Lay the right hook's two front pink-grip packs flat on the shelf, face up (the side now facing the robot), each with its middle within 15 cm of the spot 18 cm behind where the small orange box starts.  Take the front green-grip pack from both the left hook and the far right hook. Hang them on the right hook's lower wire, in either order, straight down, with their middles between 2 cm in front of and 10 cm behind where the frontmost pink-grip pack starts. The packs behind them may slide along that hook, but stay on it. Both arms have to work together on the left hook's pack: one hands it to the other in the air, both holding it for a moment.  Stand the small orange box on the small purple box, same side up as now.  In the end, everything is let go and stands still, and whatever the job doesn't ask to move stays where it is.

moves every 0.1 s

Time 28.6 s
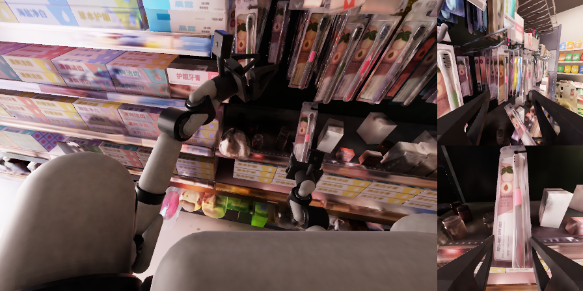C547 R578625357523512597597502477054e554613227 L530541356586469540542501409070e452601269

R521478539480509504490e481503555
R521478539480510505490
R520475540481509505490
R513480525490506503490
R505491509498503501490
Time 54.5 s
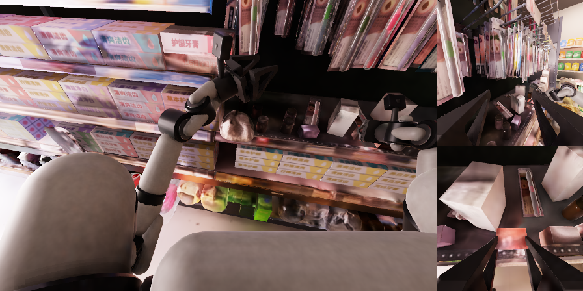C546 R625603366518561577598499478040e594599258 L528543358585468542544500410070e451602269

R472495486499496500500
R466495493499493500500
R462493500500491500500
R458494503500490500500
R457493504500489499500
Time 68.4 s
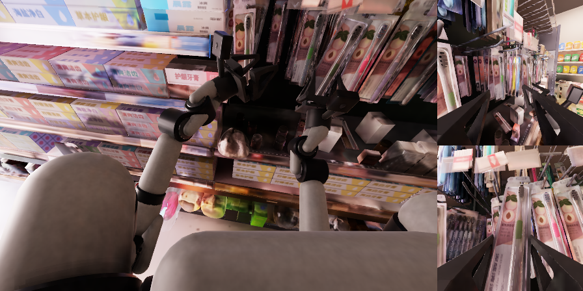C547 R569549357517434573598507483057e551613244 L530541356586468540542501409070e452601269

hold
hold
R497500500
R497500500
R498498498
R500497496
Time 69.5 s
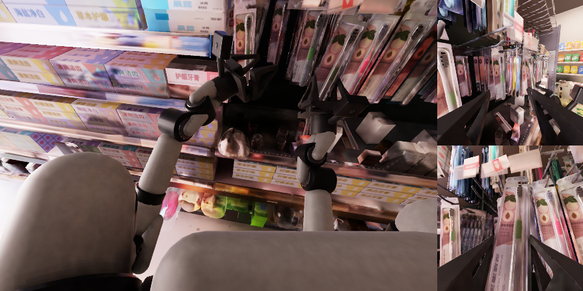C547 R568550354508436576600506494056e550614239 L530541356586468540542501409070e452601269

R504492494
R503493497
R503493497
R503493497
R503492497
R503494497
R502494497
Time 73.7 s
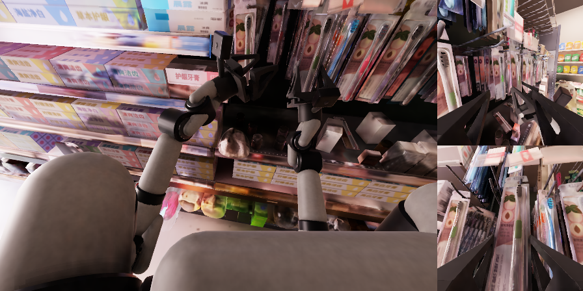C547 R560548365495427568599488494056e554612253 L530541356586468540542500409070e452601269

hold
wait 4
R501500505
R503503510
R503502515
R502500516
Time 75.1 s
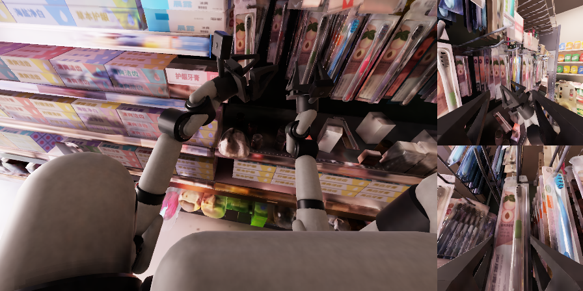C547 R564549378496427568599489493056e555608265 L530541356586468540542500409070e452601269

R498498503
hold
hold
hold
hold
hold
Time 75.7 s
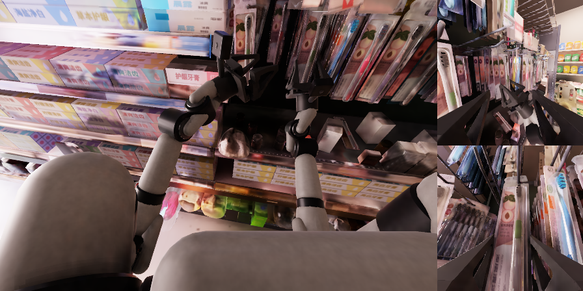C547 R564549378496426567599489493056e555608266 L530541356586468540542500409070e452601269

hold
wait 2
R500500500500500500514 L496500507500491500500
R500500500500500500509 L492501513500482500500
R500500500500500500507 L491501514500478499500
L490503515499479499500
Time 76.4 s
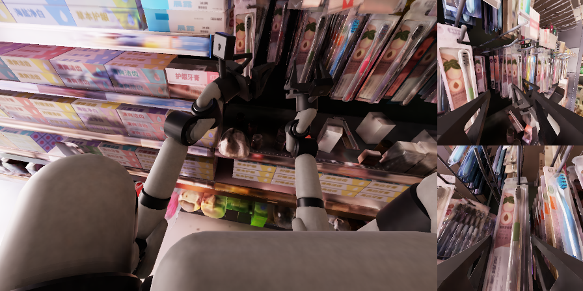C547 R564548378496426567599488494065e555608265 L528542361574469559562500422070e454602268

R500508493 L489502516499479499500e504500501
R501517485 L489500515499478499500e504498504
R500527480 L490500515500478499500
R497529477500500499500 L489501516500478500500
R491535475499500498505 L489500516500479499500
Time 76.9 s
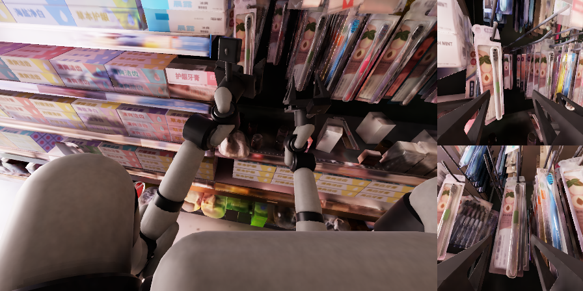C547 R563559371496426567599488493065e554610258 L522544369546469584587497451070e460603269

R489540474498501497505 L490499515500479499500e534505503
R488543474498501497500 L490500516500478499500e541506502
R490544474498501497500 L489501515499478498500
R489546475498501497500 L494504510498487499500
R488547475497501498500 L499501503499496500500e521504494
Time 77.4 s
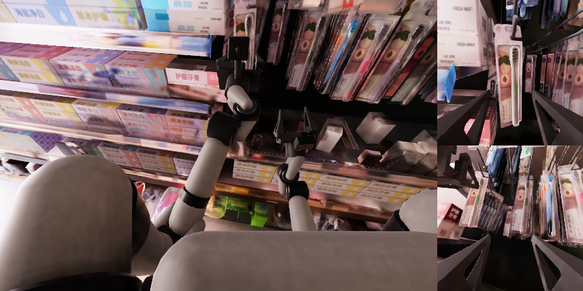C547 R557579358491428569598481493069e553613245 L518543375518468593598496480070e472604271

R488546475497501498500 Le521505490
R488544474498501498500 L500503500
R494528484 L500502500
R500510495 Le507501496
R504497500 Le507501496
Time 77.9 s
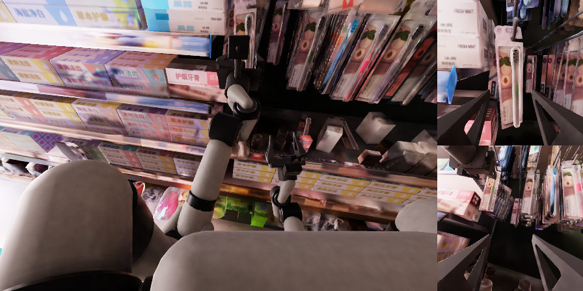C547 R551595350489431571598479495069e551614239 L517543375518469593598496480070e477605269

R504496500
R503496500
R503496500
R503497500
R502497499
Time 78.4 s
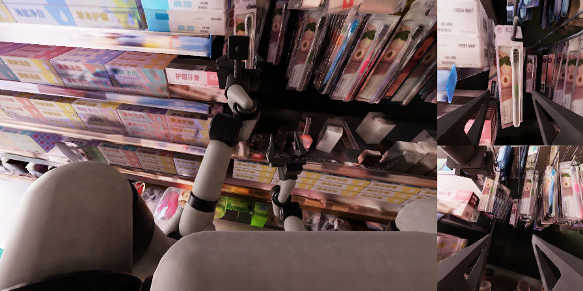C547 R552594351490430571598479493069e551614239 L518543375518469593598496480070e478606268

R501498499
hold
hold
hold
L503496514500501498500
L505492529500501496500
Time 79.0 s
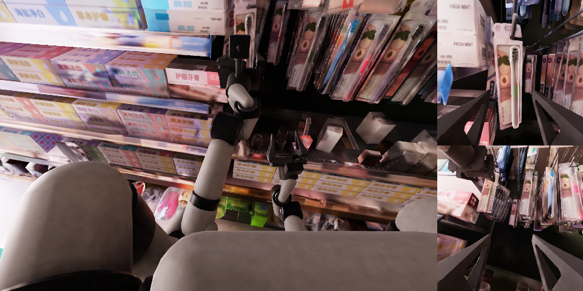C547 R552593350490430571598479493069e551614239 L519544378518470594598495479070e481605269

L505490534e530488519
L504483528e532487516
L502486521
L500493518
L501494511
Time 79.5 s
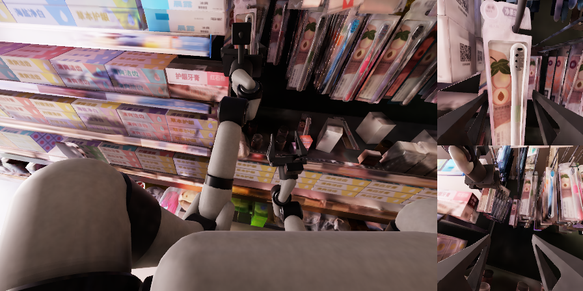C547 R552593350490430571598479493069e551614239 L521541390518470594597493479070e491600276

L500492507e516495501
L499494504501500500469e518497498
L498498503500499499469
L498502502500499499482
L499502501500500500488
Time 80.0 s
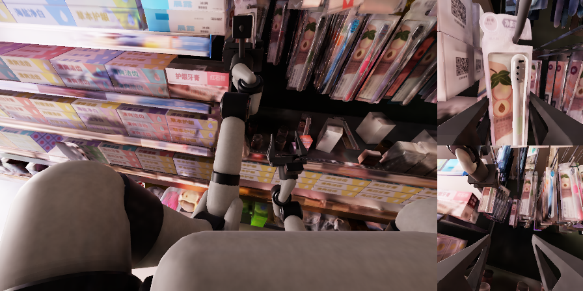C547 R552593350490430571598479493069e551614239 L521538391518468593597493479051e495599276

L499502501500500500488
L499502501500500500488
L499502501
hold
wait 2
L498500496
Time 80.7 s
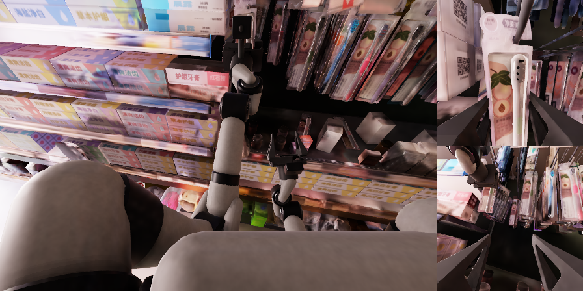C547 R552593350490430571598479493069e551614239 L521538391518468593597493479051e495599276

L497498492499499500490
L496497484
L495497480e505506485
L494496478e506507483
L494497480
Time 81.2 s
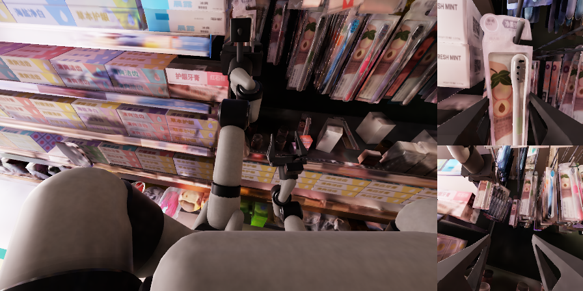C547 R552593350490430571598479493069e551614239 L519537383518468593598493479051e495602270

L494495480500500499490
L495495480500501500490
L495498481499504500490
Re500499500 L496499488499503500490e496504492
L499497487500505500490e495504492
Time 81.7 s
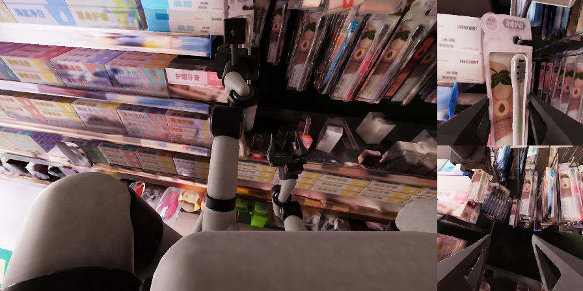C547 R552593350490430571598479493069e551614239 L517537375521469593597493476051e493605266

L500497491500504500490
L499496494
L502497498
L502497499
L502497499
L502497499
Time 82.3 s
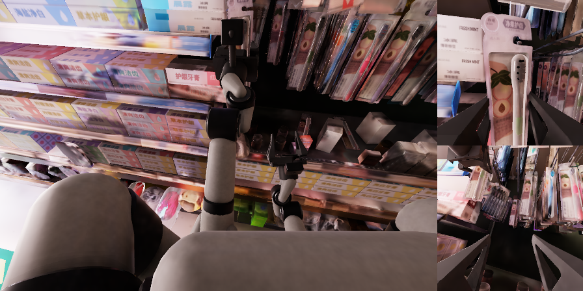C547 R552593350490430571598479493069e551614239 L516537374523469592596493474051e492605265

L502497499
L501498499
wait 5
L508501499501502499490e498500500
L530508497500507498490e492501500
L554521493498512496490e484501501
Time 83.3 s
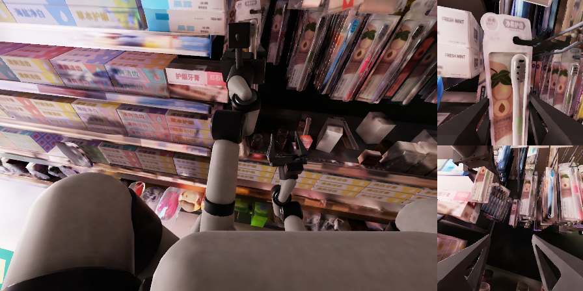C547 R552593350490430571598479493069e551614239 L525539373529469591593489466051e491606264

L565534489495515494490e479502501
L559543487493514494490e477501501
L545544489491510495490e479500501
L526532493493505497490e486499502
L509512497e493499502
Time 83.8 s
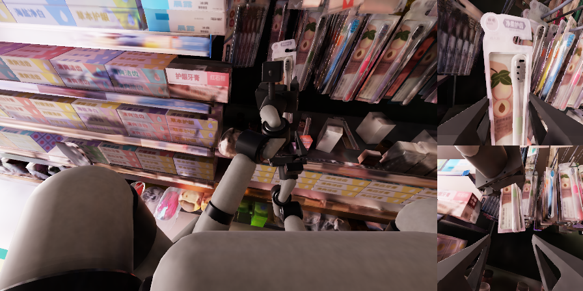C547 R552593350490430571598479493069e551614239 L549557367544477587584476451051e482606265

L499500500
L498497501
L498498501
L498498501
L498498501
hold
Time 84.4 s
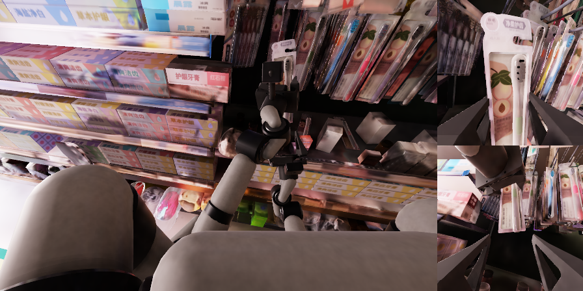C547 R552593350490430571598479493069e551614240 L548557367544477587584476451051e482606265

hold
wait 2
R498487510499498499500
R496475520499497499500
R494470525499497498500
R493472524500497498500
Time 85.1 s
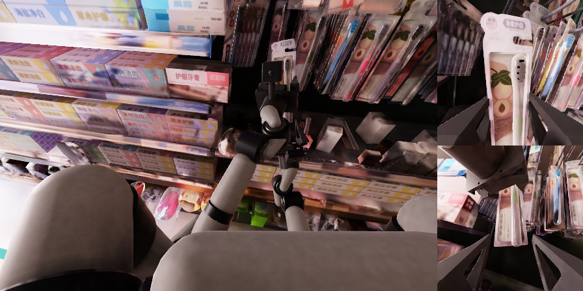C547 R552586357488431571597478495069e552613243 L548556367544476587584476451051e482606265

R495481518
R495485514
R496490509
R497493507
R497496505499499499470
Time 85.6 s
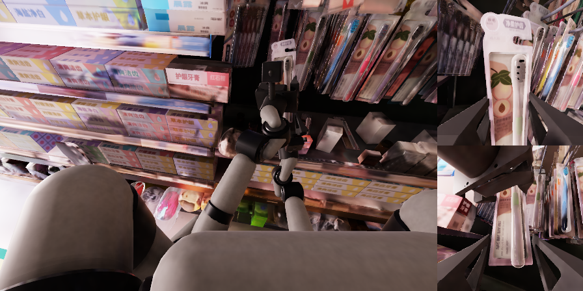C547 R551581361487431571597477496063e552613246 L548556367544476587584476451051e482606265

R497497504499499499470
R498498502500500500481
R498498502500500500485
R498498502499500500485
R499498502499499500485
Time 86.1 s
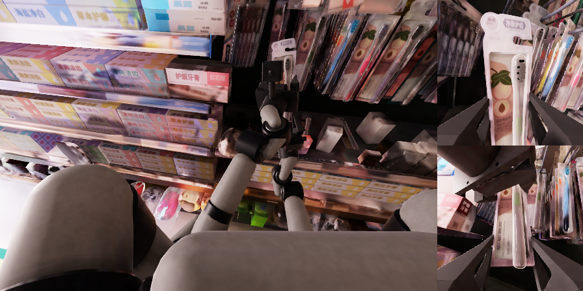C547 R551581362487431571597477496054e552613247 L548556367543476587584476451051e482606265

R499499502
hold
hold
hold
L500500500500501501519
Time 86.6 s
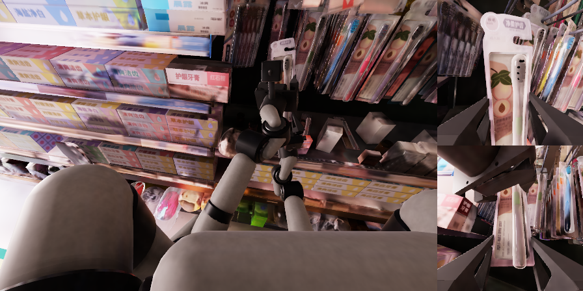C547 R551581362486431571597477497054e552613247 L548556367543476587584476452052e482606265

L501500500500501501519
L501500499500500500514
hold
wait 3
L495499490500503500494
L490499479501506500494
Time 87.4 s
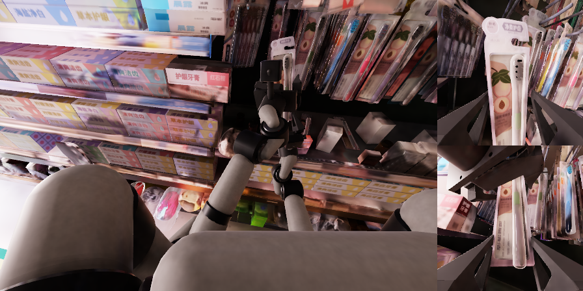C547 R551580363486431571597477497054e552613247 L546554365545474586583477449064e480607264

L486496479502511502504e487508478
L485497485503514504507e486507482
R509490496501500506490 L479488491506516503500
R518482493502500512490 L479484493508519504500
R522475491503500515490 L480480494508521505500
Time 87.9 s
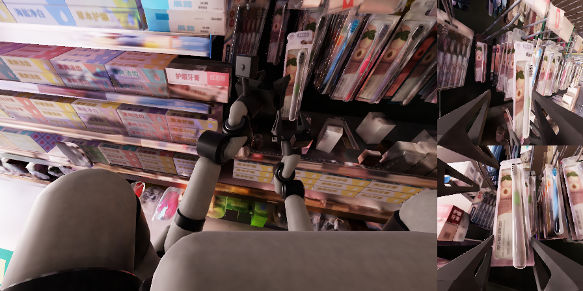C547 R556576361495429570599489496054e552613246 L538549358568470567566486426068e470608260

R522477491502500515490 L481477493509521505500
R513486494501499509490 L481476493509521505500e467487520
R504495498 L481478493509521505500e466484522
L490487496506512504500
L498498500502503502500
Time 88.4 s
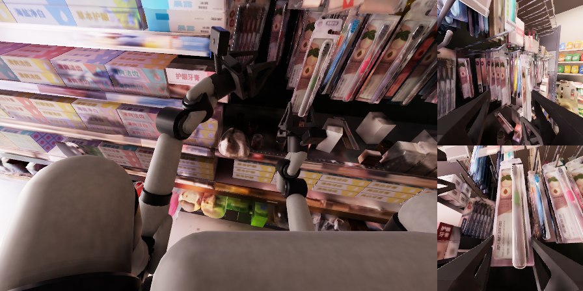C547 R560571358502427568600500497054e551613244 L529540356586468540542502409068e458604268

L502501499
hold
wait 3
R500490500
R501481500
R502473499
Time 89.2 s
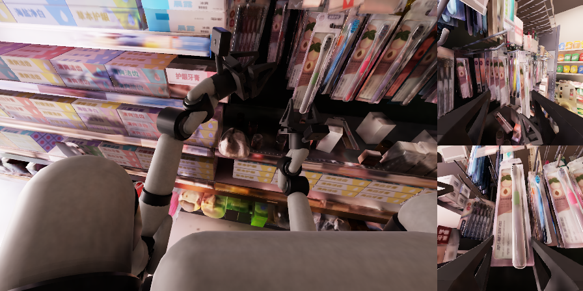C547 R560567359502428569600500497054e551613244 L530540356586468539542502409068e458604268

R502474499
R501481502
R500487504
R501494508
R501496509
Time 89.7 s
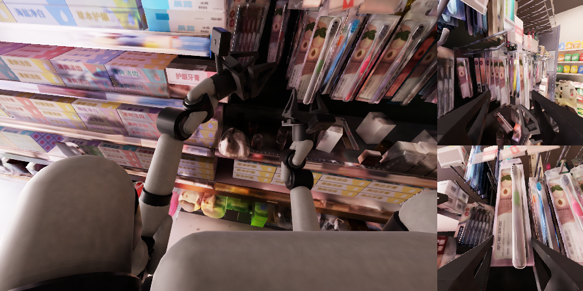C547 R561561360501427569600500498054e551613246 L530540356586468539542502409068e458604268

R501499507
R501499503
R502499501
R501499500
R501499500
R502499501
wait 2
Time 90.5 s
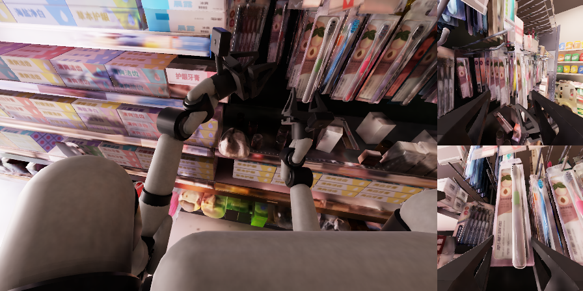C547 R561561362501428569600499498054e552613247 L530540356586468539542501409068e458604268

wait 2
R500498501
R500496502
R500496504
R501497506
R501497507
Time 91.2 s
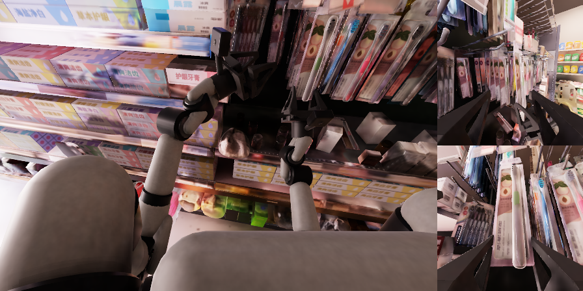C547 R561561363501428569600499497054e552613249 L530540356586468539542501409068e458604268

R502497507
R501497504
R500497502
R500497500
R500497500
R500497500
R500497500
R500497500
R500498500
R500498500
R500498500
hold
R501500505
